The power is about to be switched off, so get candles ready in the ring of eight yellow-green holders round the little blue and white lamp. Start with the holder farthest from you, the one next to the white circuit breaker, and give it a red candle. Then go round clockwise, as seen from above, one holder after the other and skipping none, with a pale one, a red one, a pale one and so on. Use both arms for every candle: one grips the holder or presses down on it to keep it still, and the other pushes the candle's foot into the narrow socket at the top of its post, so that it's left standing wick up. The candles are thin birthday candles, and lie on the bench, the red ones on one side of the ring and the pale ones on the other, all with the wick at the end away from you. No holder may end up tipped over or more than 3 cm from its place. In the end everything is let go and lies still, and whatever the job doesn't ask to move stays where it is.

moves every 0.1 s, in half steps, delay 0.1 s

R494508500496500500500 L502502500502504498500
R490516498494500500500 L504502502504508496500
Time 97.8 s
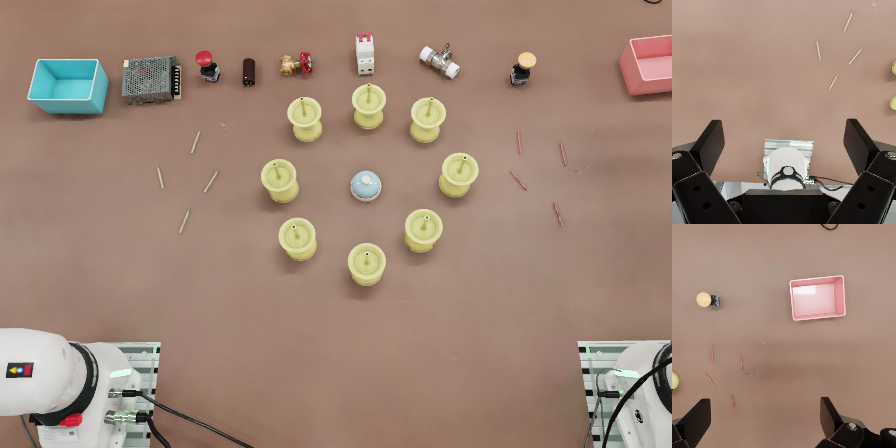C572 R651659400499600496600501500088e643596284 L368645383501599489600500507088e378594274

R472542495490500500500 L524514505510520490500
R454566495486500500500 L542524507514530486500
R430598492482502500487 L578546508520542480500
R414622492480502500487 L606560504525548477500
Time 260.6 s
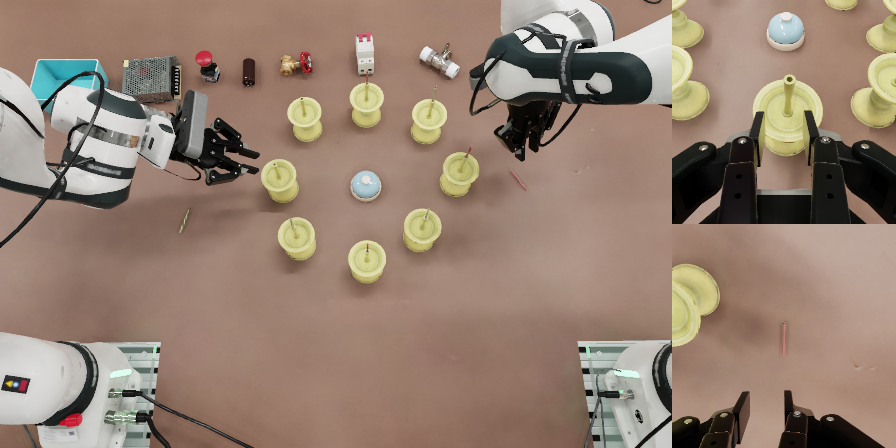C572 R590737363522591466585499553032e619606299 L457737361579562499500498400031e389600292

R510604518 L494494496
R502574516 L494494496
R500554516 L496494496
R498534516 L496494496
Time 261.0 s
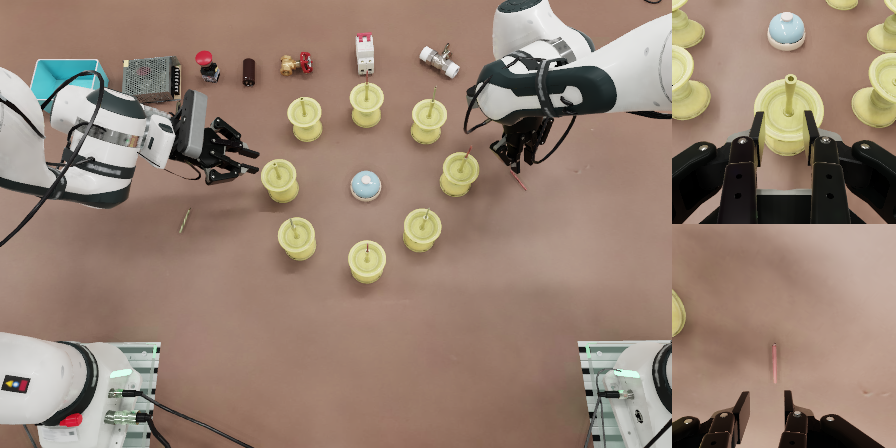C572 R592751364524591465585498552032e615612305 L456737361579562499500499400031e389600292

R498524516 L496494494
R496518514 L498494494
R498518514 L498494494
R498518512 L498494492
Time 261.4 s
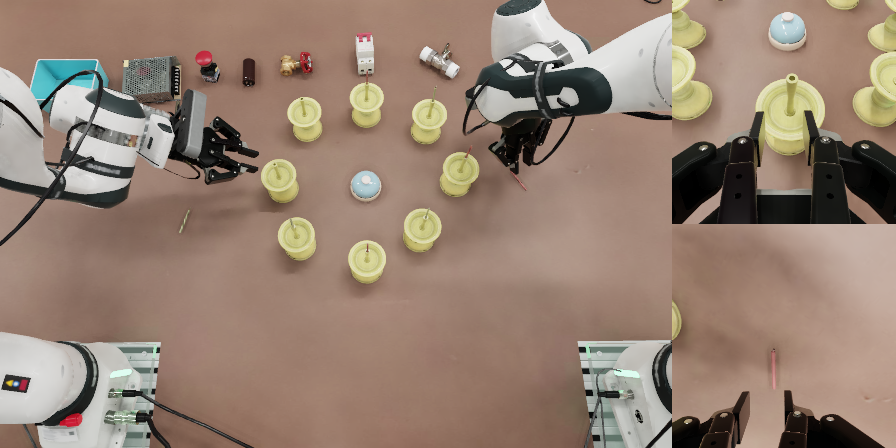C572 R592753364524591465585498552032e614613306 L456736362579562500500499400031e389600292

R498516508 L498496494
R496512504 L498498494
R494504500
R494498496
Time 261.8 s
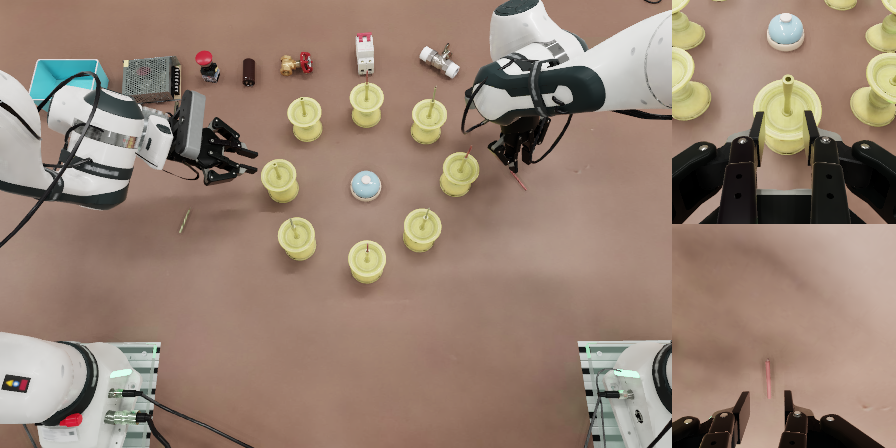C572 R592755366524590465585498552032e613615308 L456736361579562500500500400031e389600291

R494494496
R494494494
R496494494
R498494494
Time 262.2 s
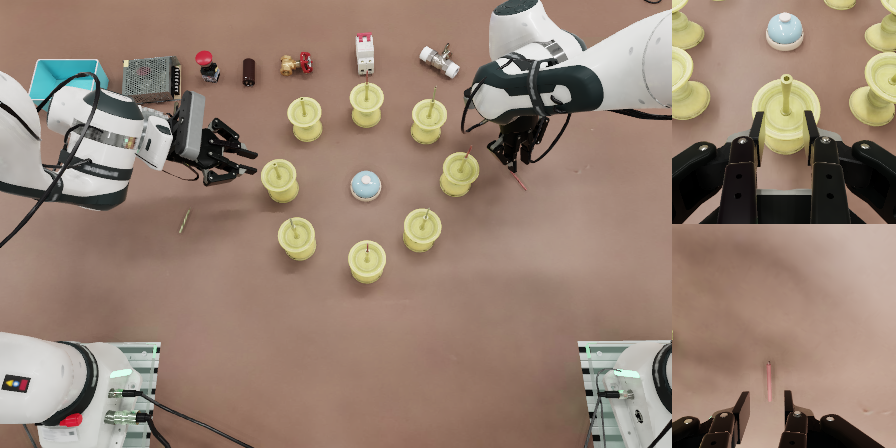C572 R592756366524590465585499553032e613615309 L456736361579562500500499400031e389600291

R500494494
R500494496
R502494496
R502494496
R504500492 L506506502
R506504488 L512512502
R513518478500502500500 L524526503
R517528474 L534538503
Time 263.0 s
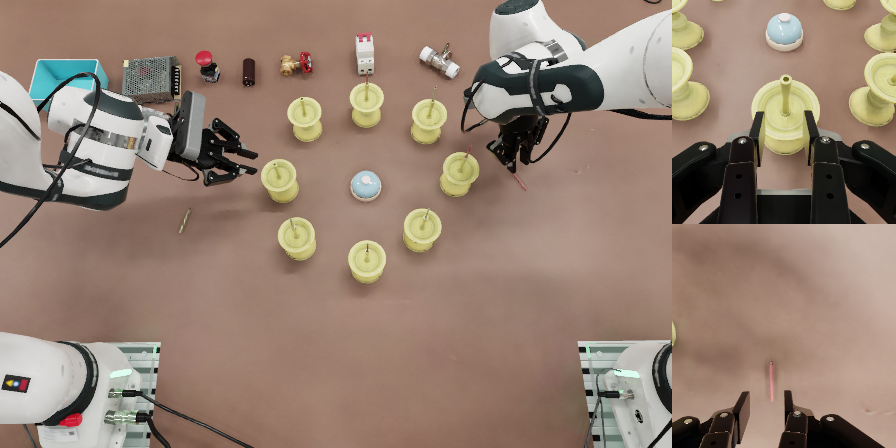C572 R591756366523591464585499553032e613615309 L456736360579562500500499400031e389600291

R517530474 L534544505
R515532478500502500500 L534548509
R512528484 L534546515
R508528488 L532544517
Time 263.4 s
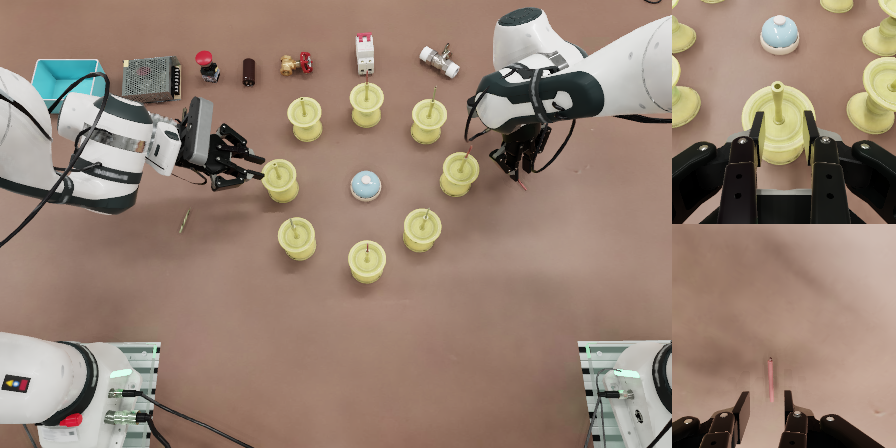C572 R593759362523590463586500552032e614615309 L460738359580561499500499400031e390601294

R508526492 L530540517
R506528494 L528536515
R504528496 L526534515
R504526500 L520530514
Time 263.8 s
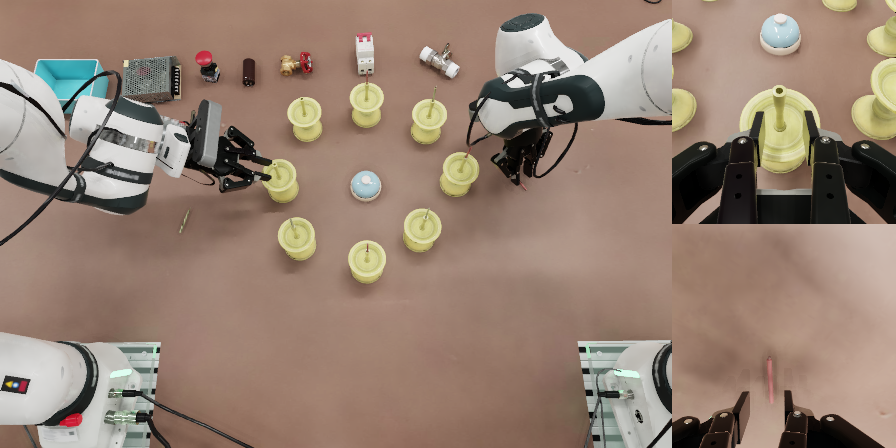C572 R594761361522590463586500551032e614615309 L462741359580560499500498400031e391603297

R502524500 L516526512
R502524502 L512524512
R502524502 L512522512
R502524502 L512520512
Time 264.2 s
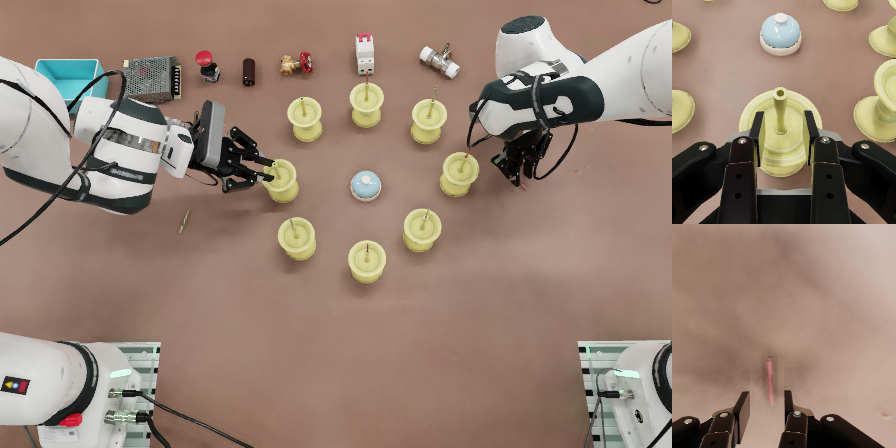C572 R594762361522590463586500551032e613616309 L463742359580560499499498400031e392604298

R502524502 L512520512
R502524502 L510520510
R502522502 L508516506
R502516502 L502510506
